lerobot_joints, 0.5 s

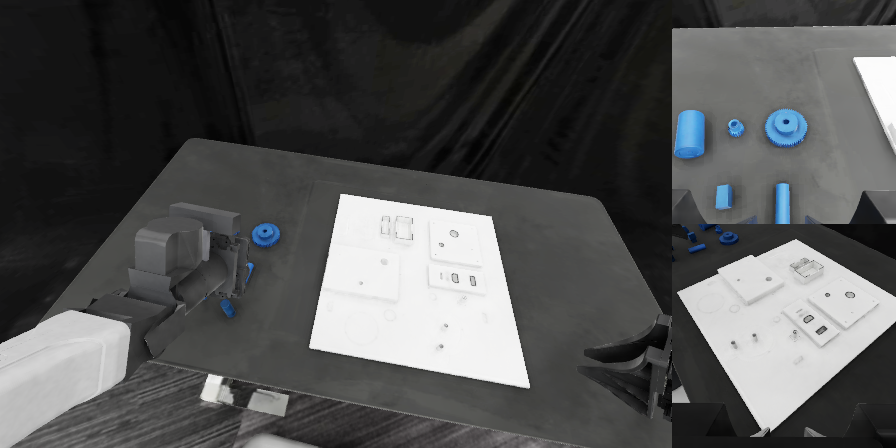R joints -38 94 67 -65 -54 -91, 287 -334 116, 48 64 -59, 79 -61 -2, 30. L joints -2 81 34 10 0 0, 356 238 60, 80 -2 -61, -3 -100 0, 40. Camera 128 34 548, 61 6 -79, 17 -98 5
{"right_j1.pos": -38.2, "right_j2.pos": 93.9, "right_j3.pos": 67.0, "right_j4.pos": -64.9, "right_j5.pos": -53.7, "right_j6.pos": -90.6, "right_grip.pos": 40, "left_j1.pos": -1.9, "left_j2.pos": 80.9, "left_j3.pos": 33.8, "left_j4.pos": 9.8, "left_j5.pos": -0.1, "left_j6.pos": 0.0, "left_grip.pos": 54}

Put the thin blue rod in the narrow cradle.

{"right_j1.pos": -38.2, "right_j2.pos": 93.9, "right_j3.pos": 67.0, "right_j4.pos": -64.9, "right_j5.pos": -53.7, "right_j6.pos": -90.6, "right_grip.pos": 40, "left_j1.pos": -2.3, "left_j2.pos": 91.0, "left_j3.pos": 33.4, "left_j4.pos": 20.7, "left_j5.pos": -0.5, "left_j6.pos": 0.0, "left_grip.pos": 54}
